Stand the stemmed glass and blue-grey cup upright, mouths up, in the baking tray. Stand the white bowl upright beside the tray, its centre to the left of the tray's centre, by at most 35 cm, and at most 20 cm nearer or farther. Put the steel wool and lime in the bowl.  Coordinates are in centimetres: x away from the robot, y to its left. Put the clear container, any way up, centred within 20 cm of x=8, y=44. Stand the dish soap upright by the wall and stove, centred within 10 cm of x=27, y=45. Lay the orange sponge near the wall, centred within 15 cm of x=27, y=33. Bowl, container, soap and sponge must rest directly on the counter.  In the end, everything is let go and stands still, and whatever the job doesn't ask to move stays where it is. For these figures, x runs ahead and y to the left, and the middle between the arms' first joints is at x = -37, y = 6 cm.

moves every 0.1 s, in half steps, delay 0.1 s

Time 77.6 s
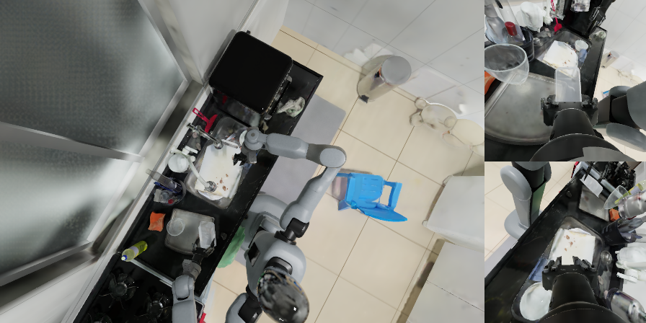C586 R493832270469587461405468503034e600739274 L453838169525577559596474493083e451730051

R500504507e503508500 L498500494
Re506510501 Le504490505
Le500488507
hold
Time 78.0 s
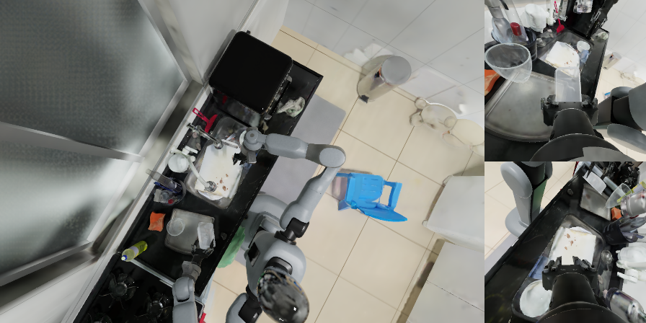C586 R493833271470588462405468502034e600740275 L452838168523577560597475494083e453730049

hold
R499512523513498500500 L480502480502488503500
R499522543523494501500 L456502458505474506500
R498516531517494500500 L467502462504478505500
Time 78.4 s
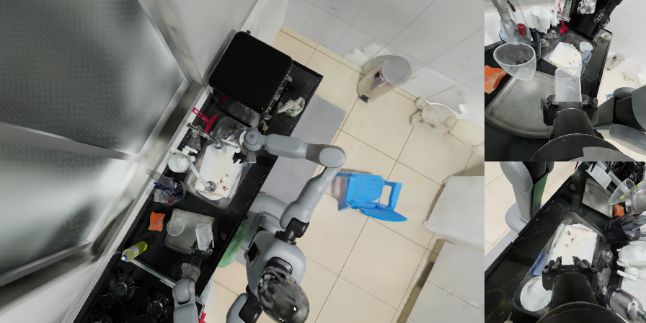C586 R493835274470590468405468498034e599740275 L448838165518576562597477500083e456730046

R497518532516496498500 L467500462504478505500e546478478
R494522542519496498500 L455500456505474506500e554460485
R495518534512498499500 L463502460504478505500
R495520536508500497500 L463502460504478505500
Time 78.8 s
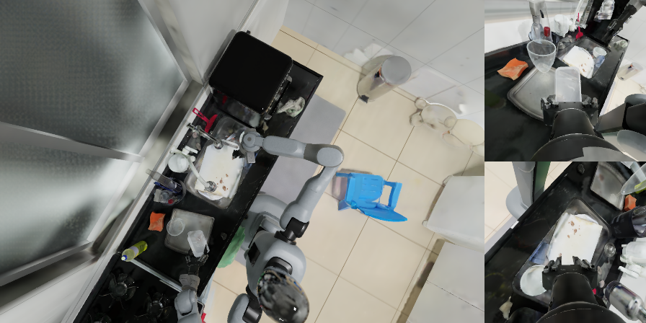C586 R492839281472593478405469491034e597738275 L440838157503575566597481517083e467728040

R493524548506502495500 L455500453505474506500
R496520538505502496500 L463502460504478505500
R495520541505504496505 L463502460504478505500
R493524545505504496505 L455502453505472506500
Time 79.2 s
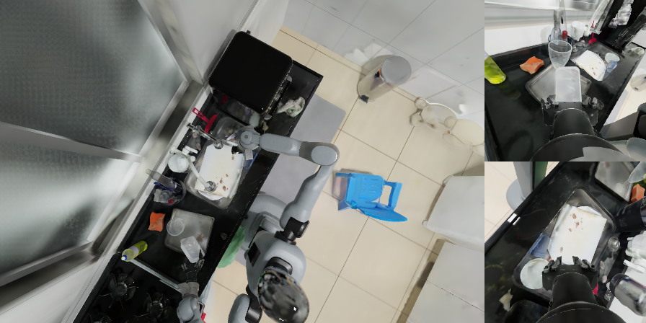C586 R491843289474595482405472491035e591736277 L431838149489572568593484532083e474722039

R495520541504502495500 L463502460502478506500
R497522540504502495500 L466502461501478504500
R492524546506502495500 L453500453504472505500
R496520538505502496500 L464502462502478503500
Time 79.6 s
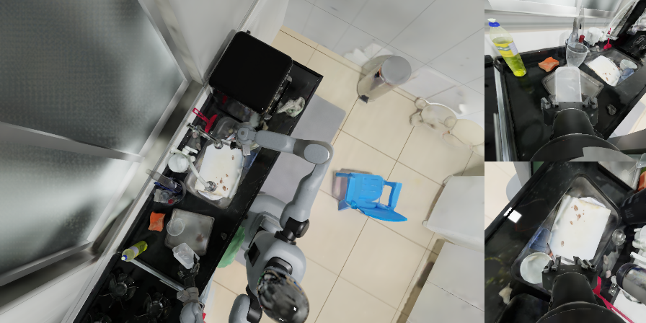C586 R489848297476596485404475492039e585735278 L423838140474570567587487548083e479718039

R495516534505502496505 L467504469497480500500
R494518539505502496505 L463504470493478498500
R494520542505502496500 L464508472485478494500
R494522542505504496500 L464510475480478487500
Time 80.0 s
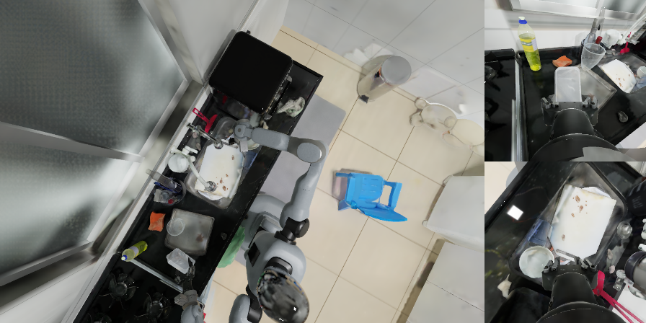C586 R488852304478597489403478492043e578735280 L416839133464573559577488562083e480717040

R494522542505504496500 L463510480479478485500
R494522542505502496500 L461508481476478485500
R494520542505502494500 L465508483477478482500
R494520542505502494500 L461508484478478484500
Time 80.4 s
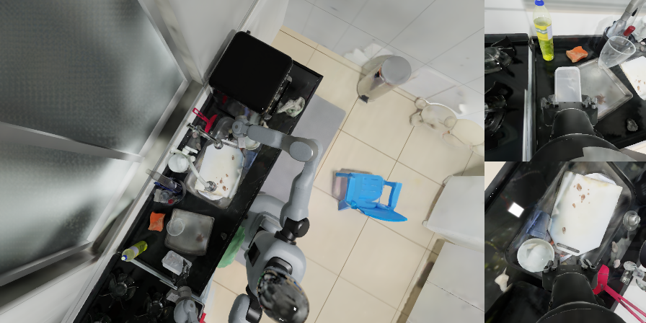C586 R487857312481598492402481494043e571735281 L409842128466585539564490577083e474718042

R493520540505502496505e473518507 L460512483476478485500
R494522542505504496505e476520508 L461512481476478485500e438472568
R493526548505504496506 L468530487484484489500e440470574
R491526549506502495500 L472544489488490494500
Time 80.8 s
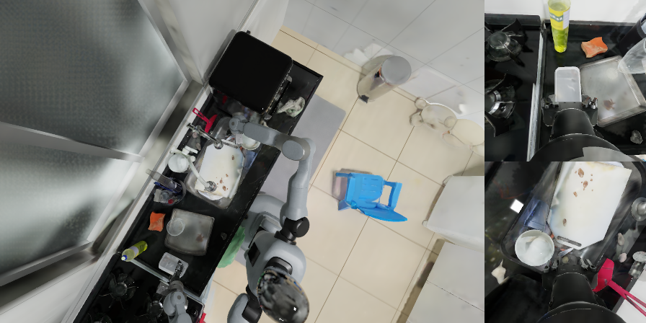C586 R486861320484599496401484495047e565738283 L403846125472594520550496587083e462718050

R493522545505502496500 L487548490491492494500
R493516535505502496500 L486534495493494498500
R495514531 L489528496495494496500e471494539
R494508519 L488518497e480488537
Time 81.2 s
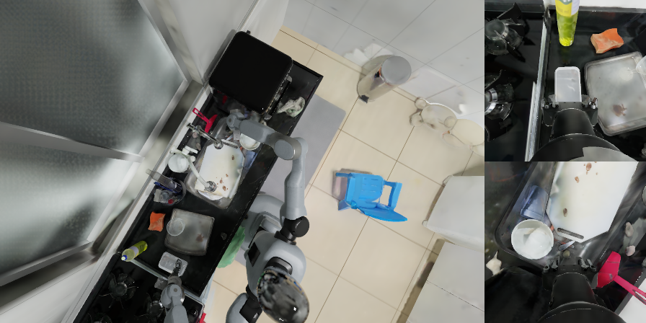C586 R485866328487599499401487495050e558741283 L401854123476596513545499589083e454719057

R498506517502502499500 L490514497
R496506515 L496514498
R496506515502502499500 L498516501
R496506515 L497514502
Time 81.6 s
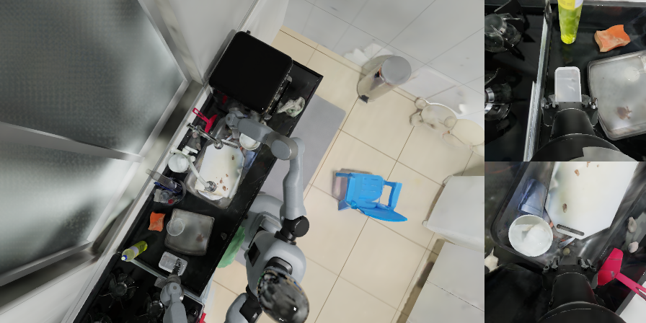C586 R484868331488599500401488496050e555742284 L400858122476596512544500590083e451718062

R495506514502500499500 L496514501e489500516
R495506514 L496514501e489500516
R496502508 L496508498498500501514
R498498504 L498502497500500500512
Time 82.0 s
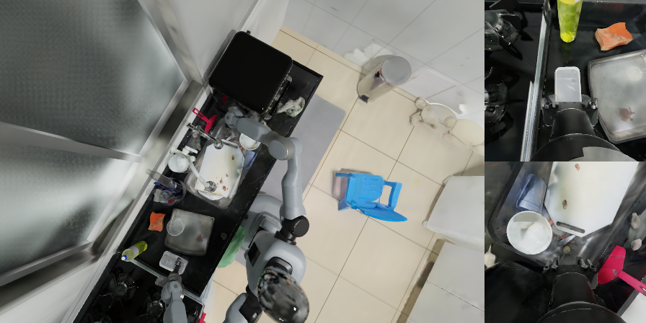C586 R484869333489599501401489497050e552744284 L400860123476596512544500590084e449719064

L496500501500500500508
L496500498
hold
hold
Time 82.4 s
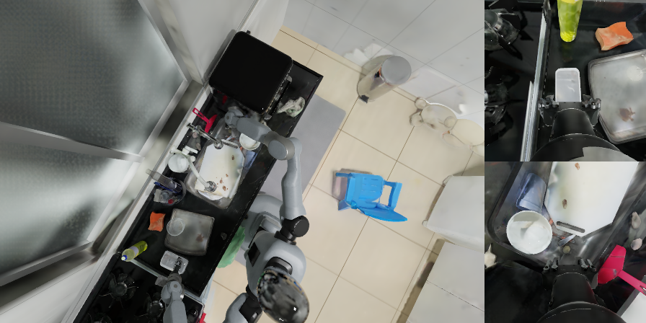C586 R484869333489599501401489497050e552744284 L400861123476596512544500590094e449718064

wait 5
R499508496 L503494500
R498514491 L504488499
R500532487 L507476500
R501544484 L509468498
R500560490 L509448498
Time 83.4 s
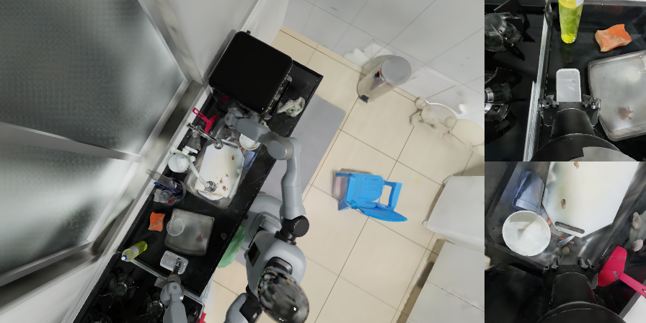C586 R483872332488599501401488497050e551745284 L400857122476596512544500590094e452716063

R498568497 L510434497
R498570504 L510428500e554450505
R501546504 L507454500e536460515
R501534504 L504468499
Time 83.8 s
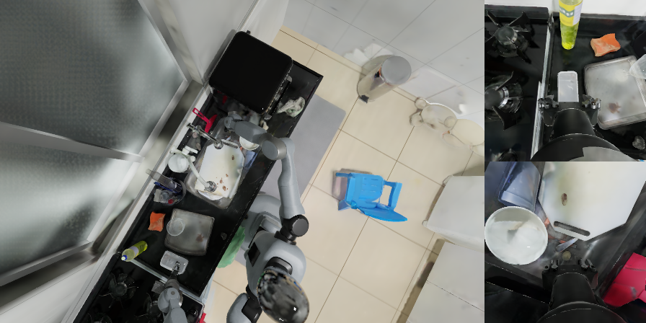C586 R482885331488599501401488496050e546752285 L401844122476596512544500590094e460708062

R496534505 L508470497
R500530503 L504472502
R501520502 L503482500e516472525
R498508501502502499460 L504492502e509478526
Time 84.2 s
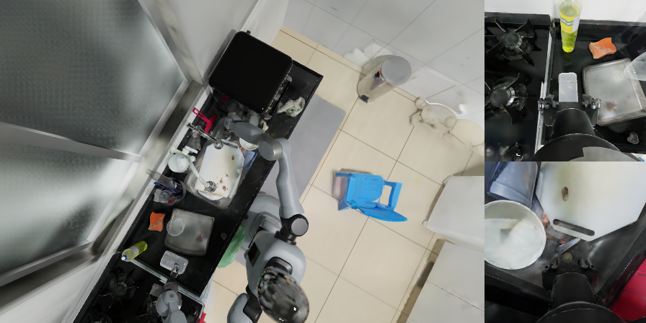C586 R482890332488599501401489496050e543756285 L402839121476596512544500590094e465704063

R500504500502502499460
R502502499500500500460 L503504500
R502502499500500500478 L503504500
R502502499500500500479
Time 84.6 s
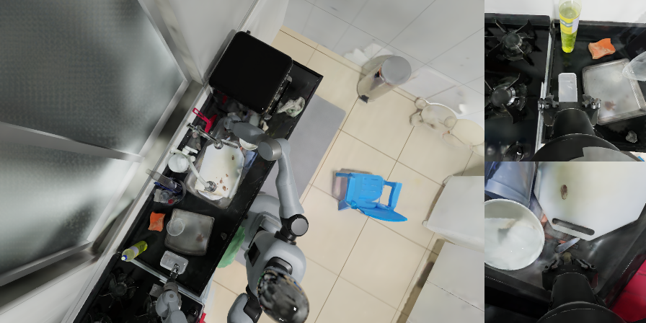C586 R481891332488599502401489497021e542756285 L402838121476596512544500590094e466702066

R503502498500500500479
R502486499
R502470499
R502446499 Le504486522
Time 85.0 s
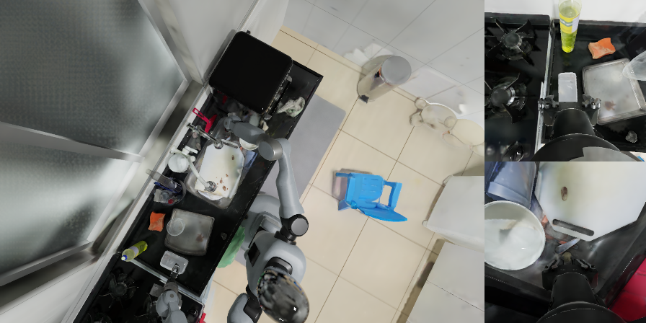C586 R481889332488599502401488497021e544755285 L402838121476596512544500590094e466702067

R506434498 Le504482529
R504442499e536472501
R505450496e533480501
R504456492
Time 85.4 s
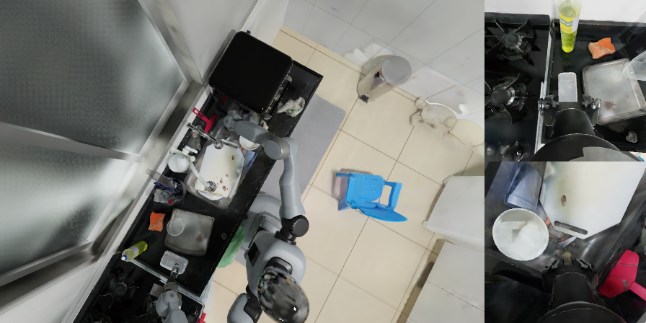C586 R483878332489599502401489497021e549748285 L402838121476596512544500590094e466700069

R499458496 Le505482531
R502468496 Le505480534
R506476498
R506484498
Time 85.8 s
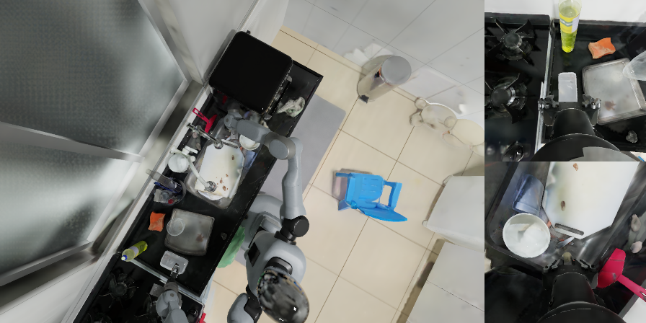C586 R483870331488599502401488497021e554745284 L402838121476596512544500590094e466698073

R506486498
R505488496 Le503486528
R503486498 Le504484529
R505486496
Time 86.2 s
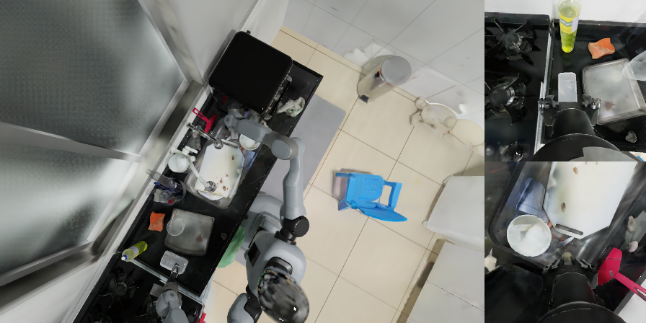C586 R483867331488599502401488497021e555743284 L402838121476596512544500590094e467697074

R506486498
R504492499
hold
Le502492516
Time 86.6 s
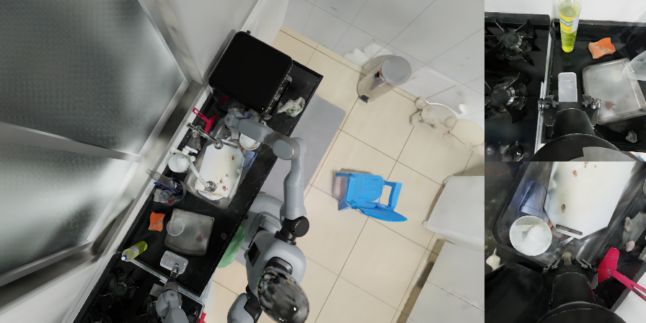C586 R484865330488599502401488497021e557742284 L402838121476596512544500590094e467697076

Le502494513
hold
hold
hold
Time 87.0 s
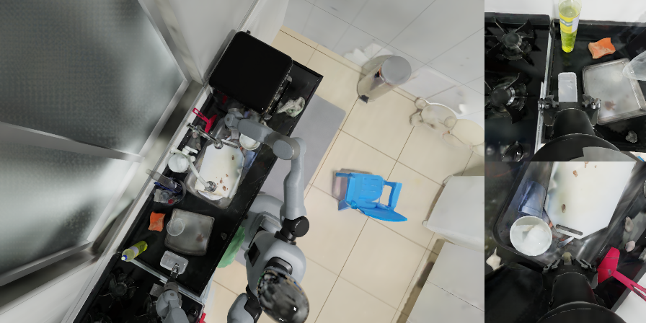C586 R484865330488599502401488497020e557742284 L402838121476596512544500590094e467696077

hold
R508500497500504500490 L504498505500504500500
R514500492500510500490 L508498511502508499500
R528500487500520503490 L518496524503518498495
R538500481498528504490 L524494532505526496495
R548500477498534504490 L529494539506530498492e506494508
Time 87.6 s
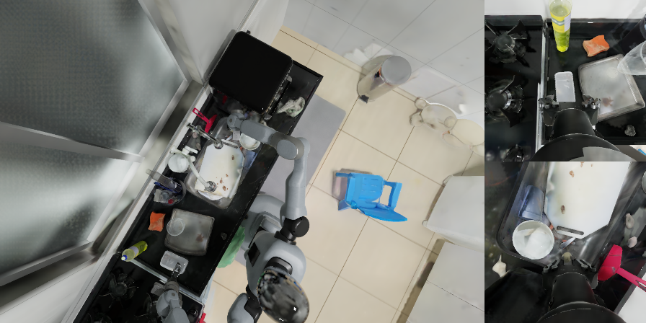C586 R488865329488599503401487508020e562741284 L405838124479596515552498585091e467696076

R548500474498534504490 L531494542506530498495e506490518
R549500471496534505490 L534496539505532496492
R549500471499534506490 L534496542506532495494
R547498473499536506490 L532496543506532495492e498496517
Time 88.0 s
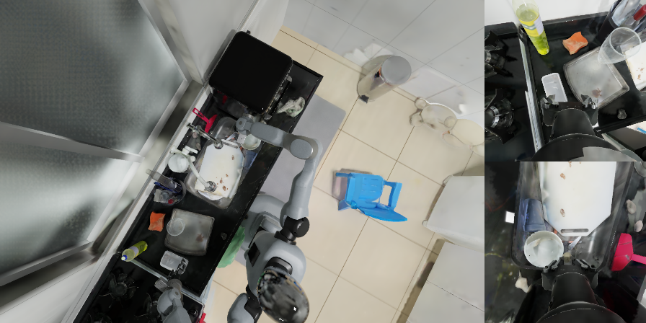C586 R498864325486599506407485534020e576742283 L411837133485596524570493571083e468696077

R546498471496534505490 L531494542506532495495e497490530
R541506475498534507490 L527494540506532498492
R538512477498536507490 L525494541506532498494
R531522477496534508490 L529494543506532498492
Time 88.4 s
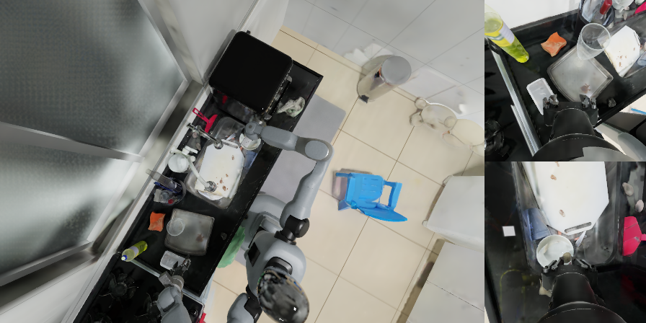C586 R508865321484598509420482557020e591748280 L419836141495595530585488552074e466695080

R524526482496534511490e560562487 L528494544506532498495e491498524
R522532483496536511490e560570483 L528494544508532497493e489498528
R521532482496536511490 L525494541506532498495
R515534486496534508490 L528494541507530500495
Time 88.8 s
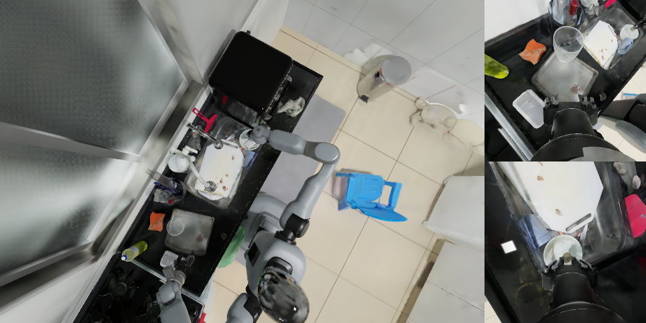C586 R515871319481597511439479576020e603759278 L426836150505594535594484529066e464696083

R504538485494536509490e523550488 L529494543508528501500
R509540498496534505490e488482507 L531494542508526501500
R508548497494534505490e471460514 L533496541510526503500
R517540512499524498490 L535496541510528503500e486512491
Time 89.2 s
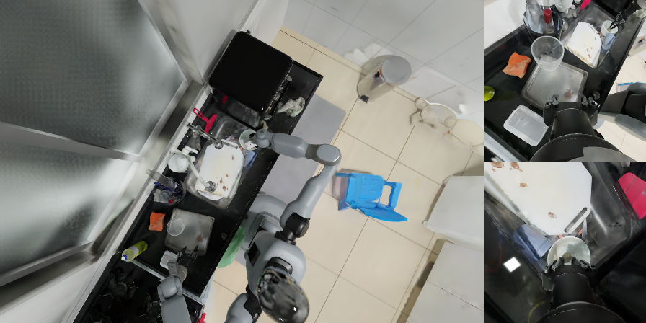C586 R515879316476596512462480590020e606765276 L431834159512592539598484509062e461697084

R510536507499516498490 L539496539508528501500e484514492
R506524505500508500490 L537494543510526503500
R504512505 L535496541510526503500
R502504506502502499527e479474508 L537496540510526503500
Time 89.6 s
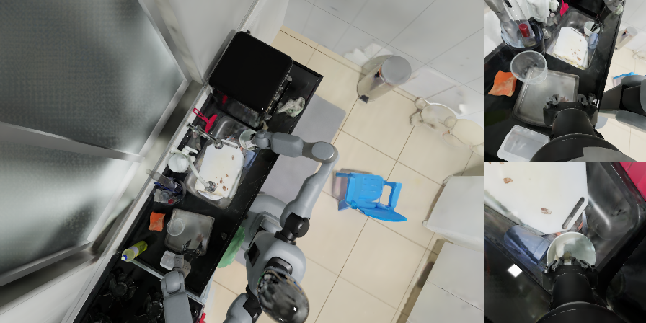C586 R517885316478597513471481594019e601761279 L439834167518589542598486488062e458699084

R502502506502502499527e476468508 L534496539510526503500
R505500506502498499524 L537496540510528503500e479514505
R504500505500500500507 L534496539510528503500e479516505
R504482505504500505500 L534494542510526503500
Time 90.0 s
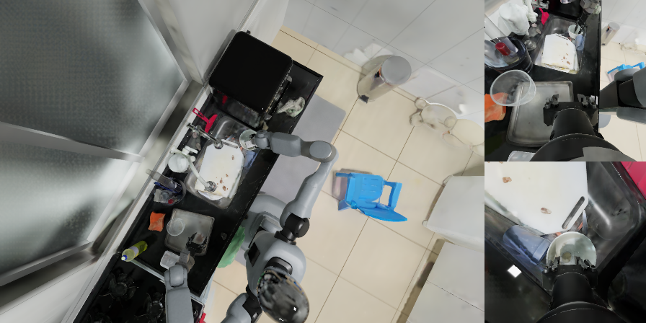C586 R517885316478597513471481594045e599757279 L446833175524587544594490468062e455701086

R501464502506502511500e543492478 L531494542510526503500
R488452484501510522500e515428479 L531494542511526504500
R494438492502514523500 L530494540511524504500
R500452487497520522500 L531494542511524504495
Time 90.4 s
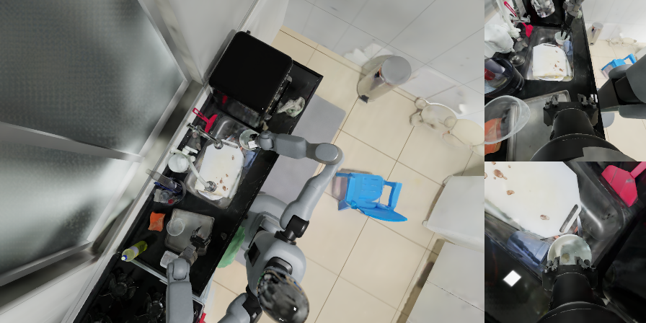C586 R516878316468593516479476595045e604752276 L454832183531584545587495451062e452703090

R496470481491526522500 L529494543511522504495
R493478480488530521500 L528494544512520506493e482514513
R491476482489530523500 L529494543510520507500e482514513
R491476482491530522500 L531492545512520506494
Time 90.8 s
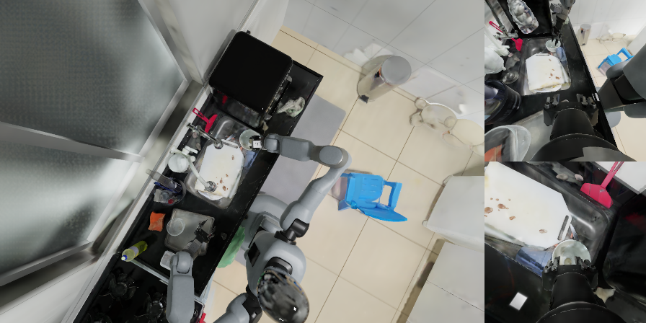C586 R513871312456588517501481598045e606742272 L460831191535582546578502437056e449705094

R492478479490530520500 L531492545512520506500
R492484479496532515500 L528492541512520506494
R494492482503534508500 L529492543512520506495
R490502473507534502493 L528494544512520506493
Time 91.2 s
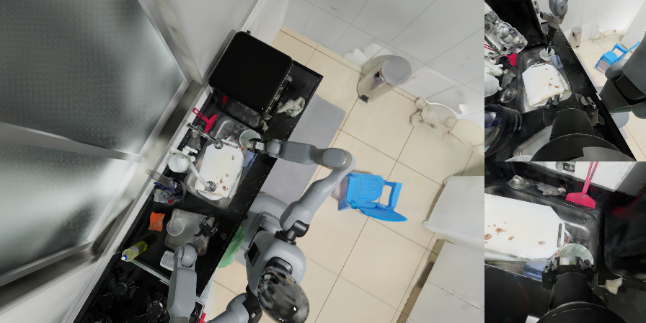C586 R511867309450583526527486595045e608740270 L467830199539579547568511427049e447706099

R489508471510534500493 L529492543512520506495
R486508468508532501490 L525492541510518507494
R487506472507528500494 L523494538509516506500e488512521
R490504480506522501500 L517494530508512504500e488514514
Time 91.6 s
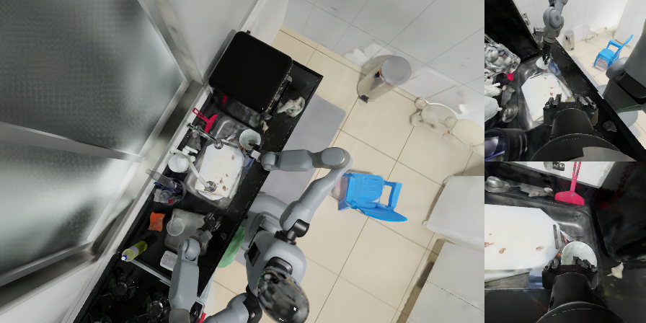C586 R510868305459580544549479585037e609749272 L473829207542577548556519420042e445707105

R490504483506518501494 L512494523507510502500
R493504488506518501495 L511496522505510504500
R492504486503516500500 L509498518505506504500
R496502491503514500500 L508496517504506502500
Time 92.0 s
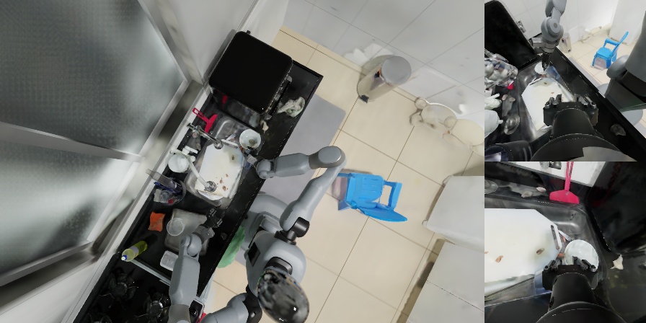C586 R509869303466578553560475576031e609761274 L476828212544576548550523417041e444709108

R496502491503512500500 L508496511504506502500
R498504491503512500500 L508496514504506502495
R496504491503514500500 L510498513504506502495
R497502492502510499500 L506498511
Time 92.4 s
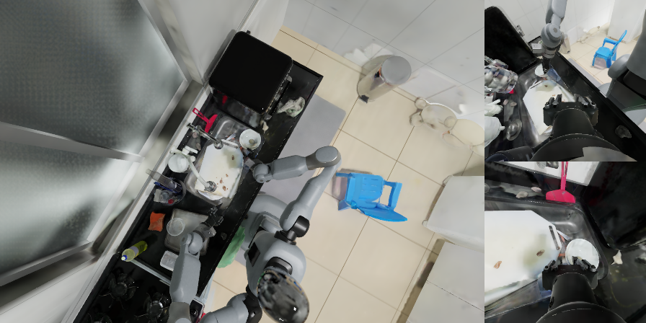C586 R508870301471576558566473570030e608771275 L478828214545575548546526415038e444709110

R498502494 L500498507
L499498506e493506498
R504500502 L500498503e494506495
R504500502 L498498504
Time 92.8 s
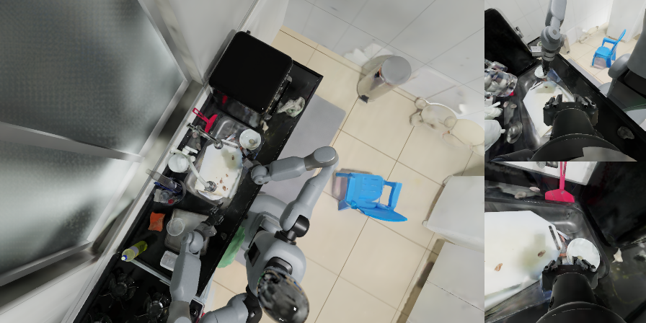C586 R508870300472576559568472568030e608776275 L479828215545575548545527415036e443709111

R506500501 L498500501
R506502501
hold
hold
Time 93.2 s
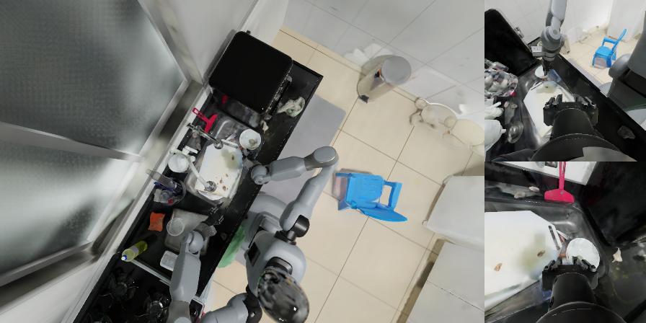C586 R508870300473576559568472568030e608776275 L479828215545575548545527415036e443710111

hold
R495504506
R490508513
R483522525
R478532534
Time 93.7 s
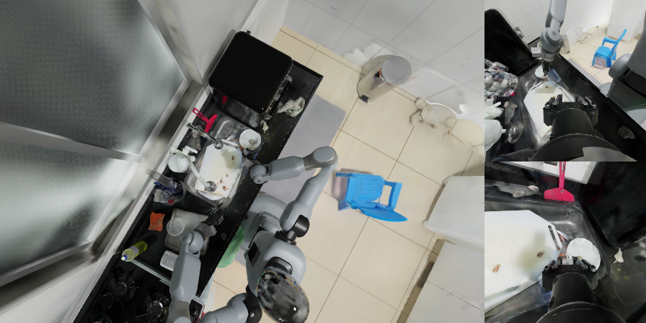C586 R507872302473576559568472568030e607778275 L479828215545575548545527415036e443710110

R482536533
R487536530
R494528519
R497520512
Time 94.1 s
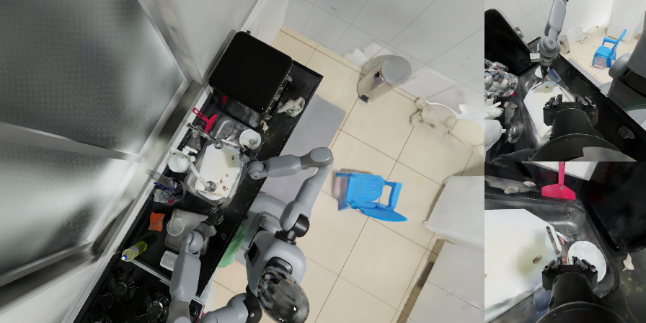C586 R504878308473576559568472568030e606785275 L479828215545575548545527415036e443710110

R498510507500500500469
R500504503500500500469
R500500500500500500480
R500500500500500500493
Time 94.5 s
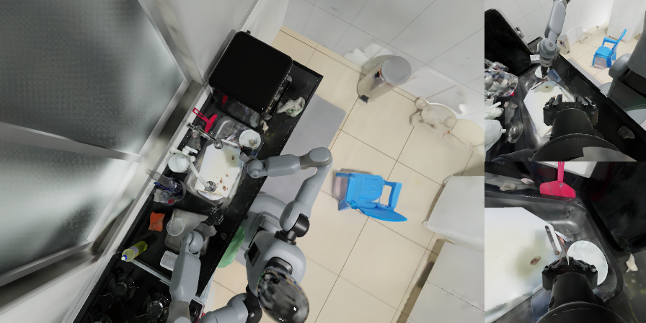C586 R503880309473576559569472567007e605787275 L479828215545575548545527415036e443710110

R500500500500500500493
R500500500500500500493
R497482500
R494462502
R489422506
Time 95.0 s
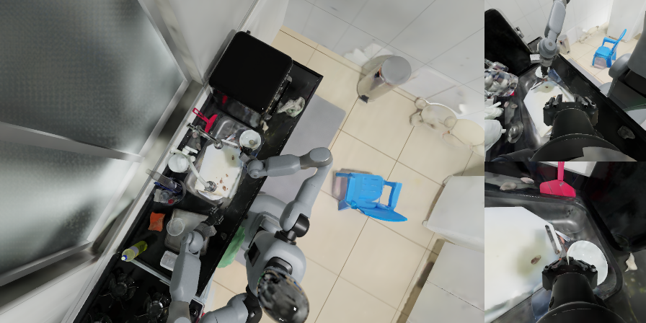C586 R504879308474577558568473568007e605786275 L479828215545575548545527415036e443710110

R486392508
R484378502
R484374499507500502491
R488402497505500504490
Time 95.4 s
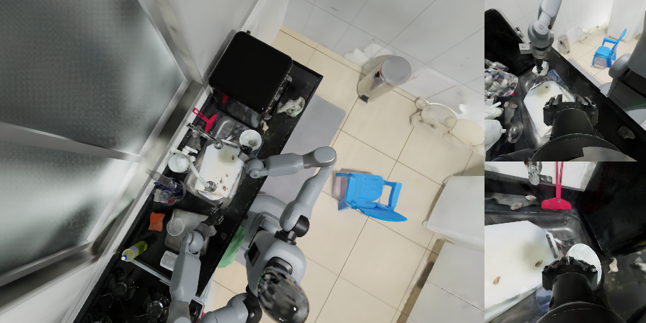C586 R503860307475578558569473567009e607778276 L479828215545575548545527415036e443710110

R488432494502498503492
R497464500503498500492
R495482504504500502492
R497494502
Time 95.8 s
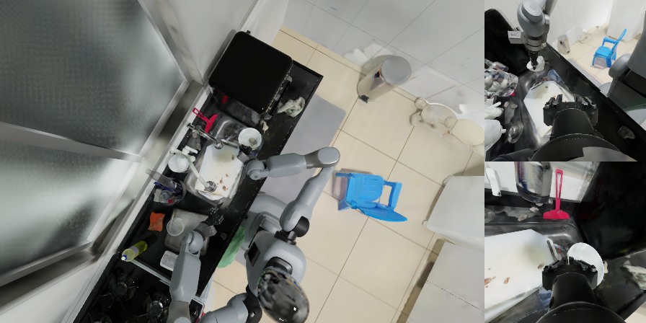C586 R501849306473577559569472567008e607774276 L479828215545575548545527415036e443710110

R497496502
R498494504
R498494504
R498496501
R498496501
hold
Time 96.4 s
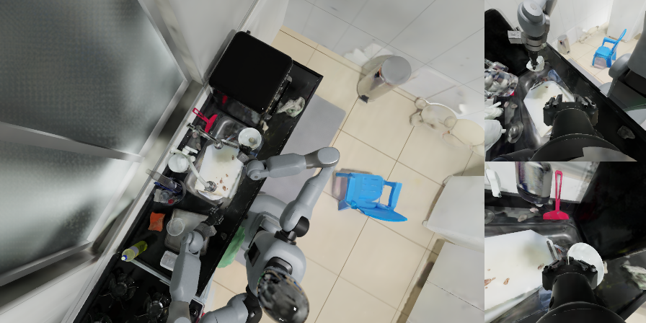C586 R501849306473576559569472567008e607774276 L479828215545575548545527415036e443710110

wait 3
R498498494500494500492
R498498487500488500492
R498500474503478498492
R498502464505470496492
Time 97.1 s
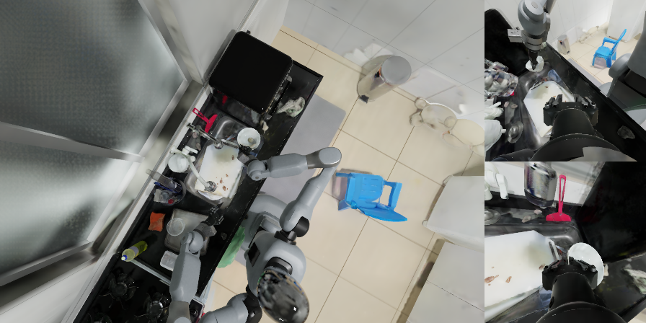C586 R500848305469575558564472571008e608769275 L479828215545575548545527415036e443710110

R499502456503466498492
R501502454505466496492
R503502453505464496492
R499504451503464498492e496412481
